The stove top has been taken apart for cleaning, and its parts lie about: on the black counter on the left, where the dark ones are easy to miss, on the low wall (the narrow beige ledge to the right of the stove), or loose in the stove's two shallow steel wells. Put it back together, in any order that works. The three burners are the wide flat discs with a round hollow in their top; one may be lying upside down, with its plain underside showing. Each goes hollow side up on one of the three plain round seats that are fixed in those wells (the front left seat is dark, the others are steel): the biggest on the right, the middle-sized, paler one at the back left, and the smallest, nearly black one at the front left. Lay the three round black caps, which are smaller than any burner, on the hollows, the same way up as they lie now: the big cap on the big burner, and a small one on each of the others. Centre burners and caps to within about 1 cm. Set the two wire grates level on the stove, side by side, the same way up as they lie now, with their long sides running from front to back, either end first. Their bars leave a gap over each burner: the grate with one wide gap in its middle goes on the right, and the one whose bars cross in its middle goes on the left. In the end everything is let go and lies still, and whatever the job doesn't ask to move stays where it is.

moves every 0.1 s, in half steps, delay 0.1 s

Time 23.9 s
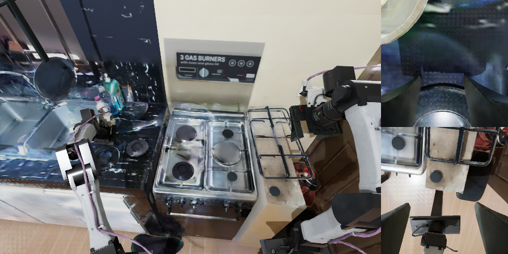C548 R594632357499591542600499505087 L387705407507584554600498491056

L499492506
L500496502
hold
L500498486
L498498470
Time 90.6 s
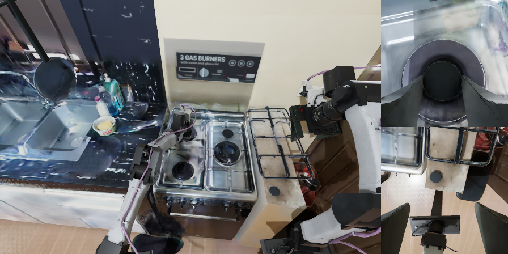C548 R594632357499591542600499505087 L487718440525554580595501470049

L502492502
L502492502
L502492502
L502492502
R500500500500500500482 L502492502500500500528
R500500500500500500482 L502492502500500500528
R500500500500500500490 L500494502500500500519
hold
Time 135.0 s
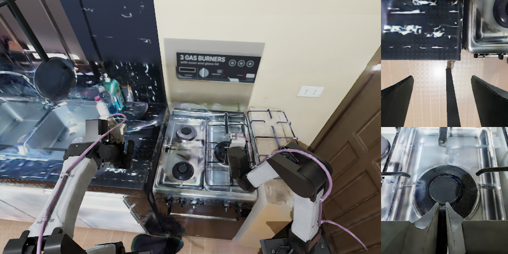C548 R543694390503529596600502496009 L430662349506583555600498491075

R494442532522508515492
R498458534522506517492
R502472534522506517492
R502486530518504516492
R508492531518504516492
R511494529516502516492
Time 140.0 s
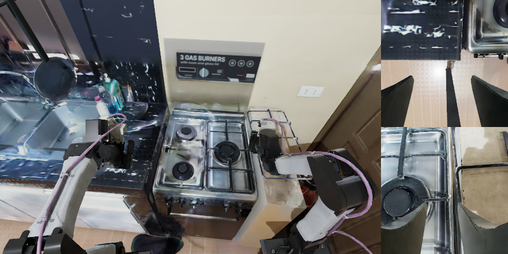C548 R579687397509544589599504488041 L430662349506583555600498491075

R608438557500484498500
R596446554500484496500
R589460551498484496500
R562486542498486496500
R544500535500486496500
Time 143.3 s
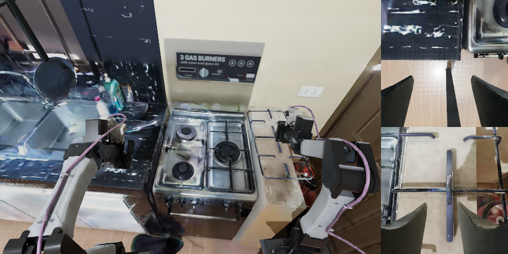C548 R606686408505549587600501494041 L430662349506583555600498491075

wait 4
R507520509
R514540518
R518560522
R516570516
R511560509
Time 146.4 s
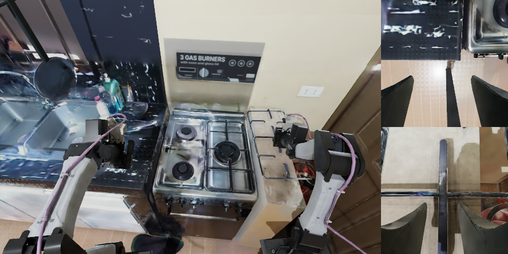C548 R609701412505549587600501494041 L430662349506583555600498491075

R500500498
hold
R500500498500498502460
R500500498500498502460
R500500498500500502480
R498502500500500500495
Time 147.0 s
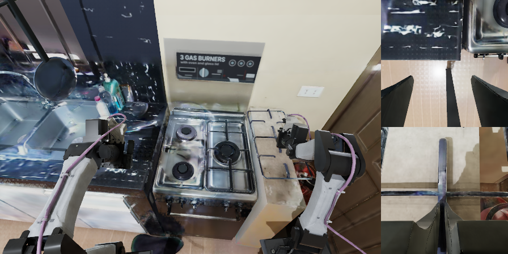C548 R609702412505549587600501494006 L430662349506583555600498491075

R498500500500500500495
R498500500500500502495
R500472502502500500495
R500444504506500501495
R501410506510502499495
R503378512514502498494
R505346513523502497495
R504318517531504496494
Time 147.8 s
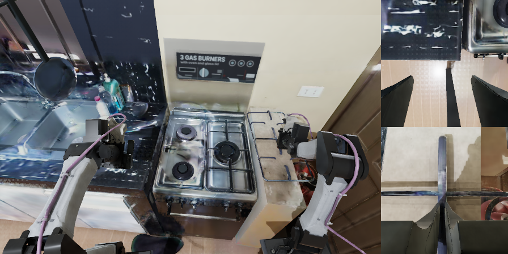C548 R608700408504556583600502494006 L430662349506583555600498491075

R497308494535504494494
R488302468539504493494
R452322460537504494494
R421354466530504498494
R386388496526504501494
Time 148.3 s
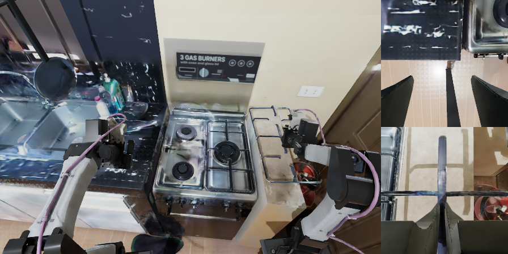C548 R605683399506552585600500493006 L430662349506583555600498491075

R367410516524502503495
R368416529524508505494
R377414532526512505494
R385414539525518507494
R385410549525520507494
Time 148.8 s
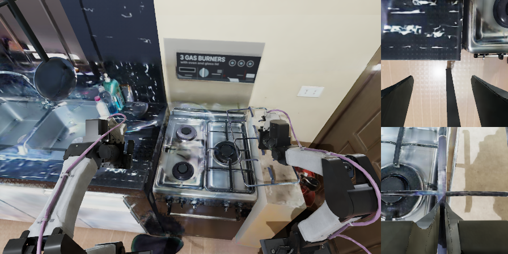C548 R572683395499553584600499502006 L430662349506583555600498491075

R381404556527520509494
R376392562533520512494
R372388561535520514494
R370390559532522516494
R368394557530522516494
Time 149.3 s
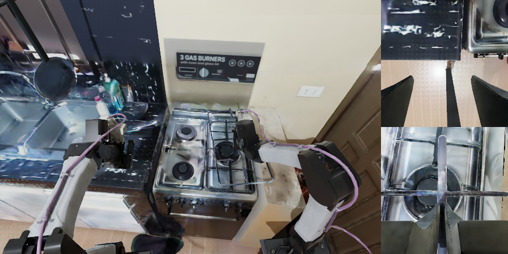C548 R545685399500554584600497502006 L430662349506583555600498491075

R367394555530522518494
R365392554530520518494
R363388552532520520494
R361386552532520522495
R359386550532520522494
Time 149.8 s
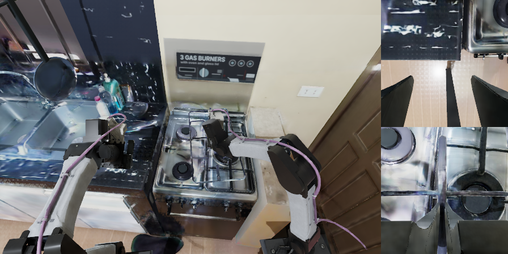C548 R518687403500555584600497501006 L430662349506583555600498491075

R359388548530520522495
R360386544530520522494
R374404541529520524494
R387418539531520524494
R426438533530520522494
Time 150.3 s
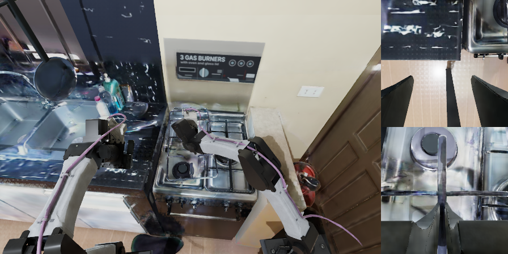C548 R490690407500555584600499501006 L430662349506583555600498491075

R458450529528520519494
R483440528528520517494
R488422531530520518494
R492402529530520518494
R497396526528518515494
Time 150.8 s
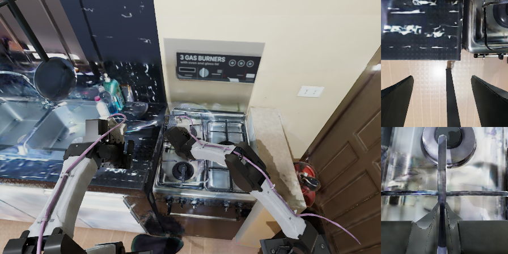C548 R485699407500553585600501500006 L430662349506583555600498491075

R497400522524518515495
R498404520523516513494
R498404520523516513494
R498402520523516513494
R498404520523516513494
R498404520523516513494
R495418522524520515494
R493434521526526517494
R491448523528528517495
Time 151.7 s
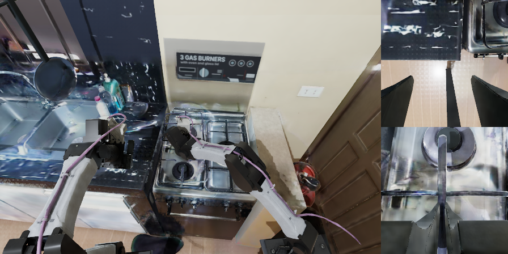C548 R486700408501552585600502497006 L430662349506583555600498491075

R489454523528530517494
R485446520526526517495
R481430522528522517494
R479414526530518520494
R479410526530516520495
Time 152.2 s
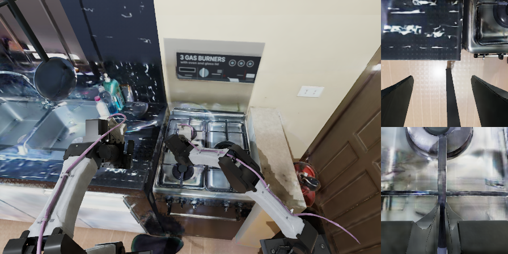C548 R487712407506552585600503491006 L430662349506583555600498491075

R483422522524514515495
R488438515519512510495
R491452511515510506495
R489462509513508506495
R489468507511506505495
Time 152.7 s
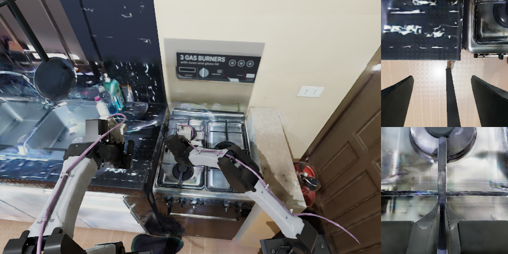C548 R486712408506551586600504491006 L430662349506583555600498491075

R489480505508504503495
R490490503506502503495
R490498501504502500495
R490498501
R490496501
R490496501
R490496501
R490496501
R490496501
R490496501
R492496499
R494498499
R494498497
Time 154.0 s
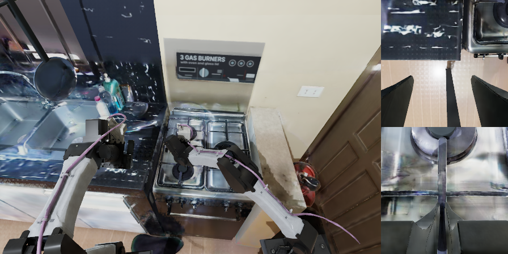C548 R486712408506550586600503491006 L430662349506583555600498491075

R494498497
R494498497
R494496497
R494498497
R494498497
R494498497
R494498497
R494498497
R494498497
R494498499
R494498499
R496498500
R496498498
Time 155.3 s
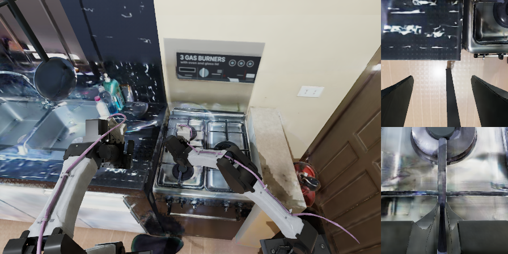C548 R485712408507549587599503490006 L430662349506583555600498491075

R496498500
R496498500
R496498500500498504537
R496498498500498504537
R498498498498498502525
R504498498
R506498501
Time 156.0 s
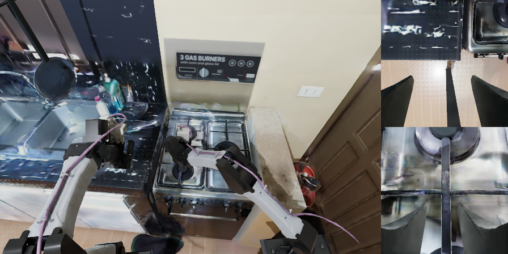C548 R484712408506549587599505491042 L430662349506583555600498491075

R506498501
R506466501
R506434501
R504390502
R495340511503500508500
R488298517509500513500
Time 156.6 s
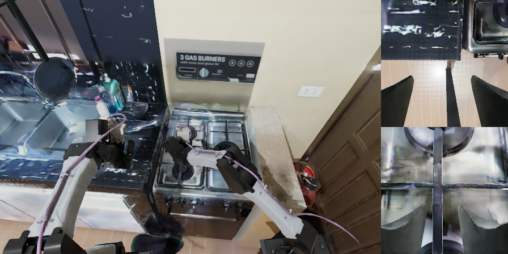C548 R487713406510554584599497490042 L430662349506583555600498491075

R484272520514498518500
R513282508510498517500
R547308492504498515500
R598354473497498510500
R638402456489498505500
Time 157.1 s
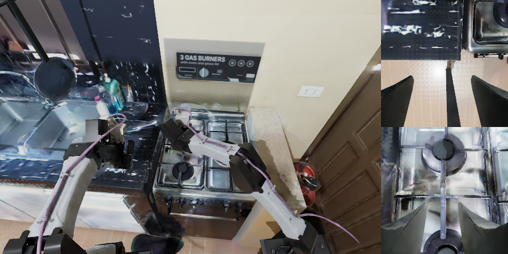C548 R489681404506552585600502491042 L430662349506583555600498491075

R664438455486500502500
R671452454484500502500
R665454447484498502500
R660450442484494502500
R656450442483494504500
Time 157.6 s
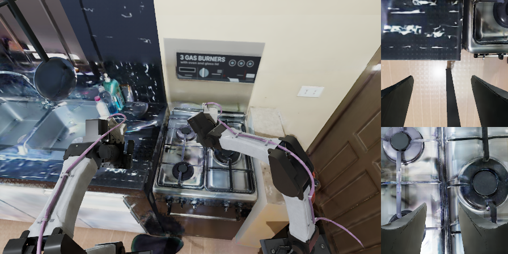C548 R518675396509561579599501487042 L430662349506583555600498491075

R658454440484492502500
R659464434482492500500
R657470430482490500500
R654474428482490500500
R652476425482488500500
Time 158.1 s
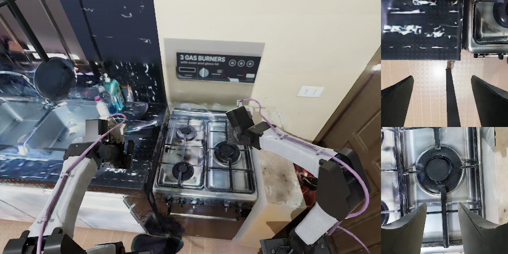C548 R550668386510569572599501484042 L430662349506583555600498491075

R650478425482488500500
R646480425482486500500
R638482426482484500500
R628484427482482502500
R607488434486480502500
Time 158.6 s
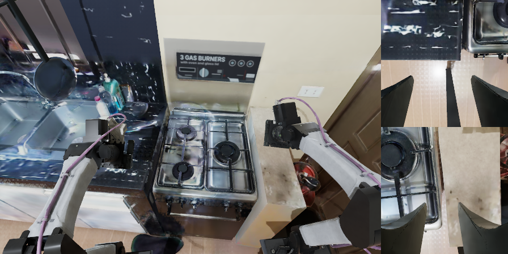C548 R583664375513577562598499481042 L430662349506583555600498491075

R587486442490480503500
R571482448494480503500
R568476454496482502500
R550474466502482500500
R535474478506482501500
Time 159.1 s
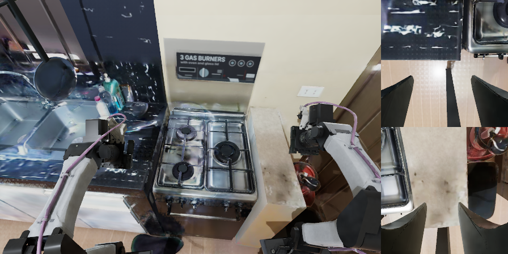C548 R605665365511585551598497482042 L430662349506583555600498491075

R512478483508484501500
R501476488508488501500
R497476490508490501500
R497476490508492501500
R497476488508494503500
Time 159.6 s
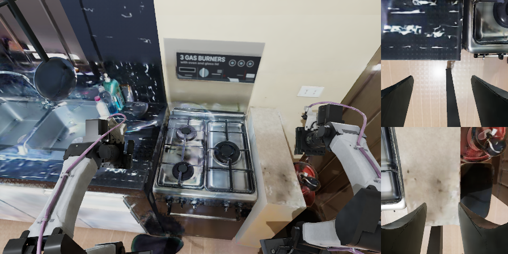C548 R607665364509585552599497487042 L430662349506583555600498491075

R499476488508494503500
R499476488508494503500
R499476488508494501500
R497476490508494501500
R499476488508496501500
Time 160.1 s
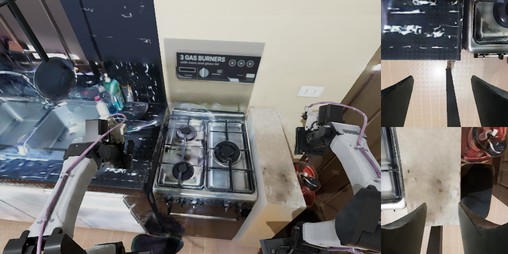C548 R606665364509585552599498487042 L430662349506583555600498491075

R499478488508496501500
R497476488508496501500
R497478488508496501500
R499478488508496501500
R499478488508496501500
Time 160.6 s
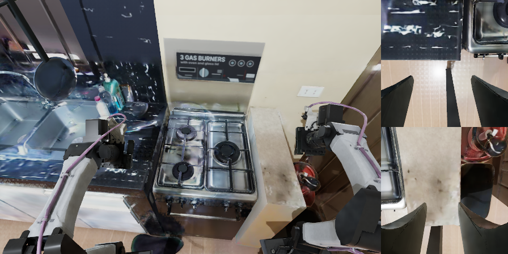C548 R606665364509585552599498487042 L430662349506583555600498491075

R499478488508496501500
R499476488508496501500
R499476488508496501500
R497478488508496501500
R499478488508496501500
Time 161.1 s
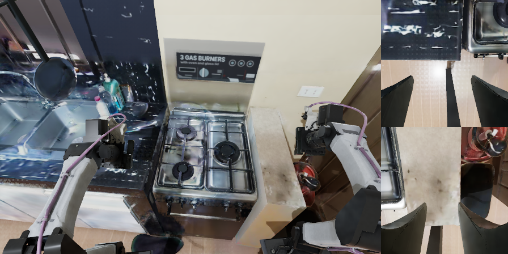C548 R606665364509585552599498487042 L430662349506583555600498491075

R499478488508496501500
R497478488508496501500
R497478488508496501500
R499478488508496501500
R499478488508496501500
R499476488508496501500
R499478488508496501500
R499476488508496501500
R499476488508496501500
R499478488508496501500
R499476488508496501500
R497478488508496501500
R499478488508496501500
R499478488508496501500
R499478488508496501500
done
